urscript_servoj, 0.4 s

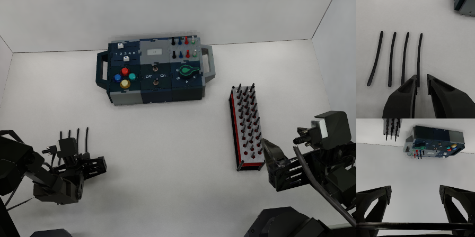R joints 31 -72 46 -17 63 21, 168 -247 385, 79 22 -57, -23 97 6, 71. L joints -23 23 69 -27 -49 -4, 301 236 39, 73 5 -68, 9 -100 3, 13. Camera -31 -39 931, 43 -2 -90, -9 -100 -2
servoj([0.5443, -1.2629, 0.8115, -0.2906, 1.1021, 0.3578]) # right
rq_move(0) # right
servoj([-0.4067, 0.4031, 1.1960, -0.4799, -0.8465, -0.0783]) # left
rq_move(208) # left

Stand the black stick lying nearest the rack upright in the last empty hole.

servoj([-0.3807, 0.4900, 1.1768, -0.4309, -0.9201, -0.0808]) # left
rq_move(204) # left
